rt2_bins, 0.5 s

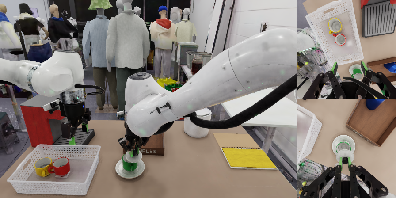R 379 30 115, 15 8 -99, 50 -87 0, 21. L 391 250 171, 0 1 -100, 97 -25 0, 80. Camera -240 -25 624, 92 0 -40, 1 -100 1

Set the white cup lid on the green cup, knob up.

0 129 129 128 128 128 128 255 128 128 128 128 128 128 7
